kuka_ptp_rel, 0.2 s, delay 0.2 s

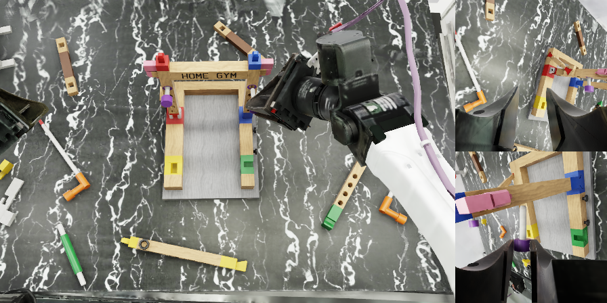R joints 22 93 73 -25 -18 50, 371 -78 192, 51 53 -67, -16 -71 -68, 18. L joints 5 60 55 -30 9 -40, 318 279 238, 82 -9 -57, 33 -74 59, 29. Camera 61 -27 803, 34 0 -94, 4 -100 2

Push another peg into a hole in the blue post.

R: PTP_REL {A1 -0.02, A2 -0.08, A3 -0.27, A4 0.24, A5 -0.06, A6 -0.01}
R: GRIP(4.0)
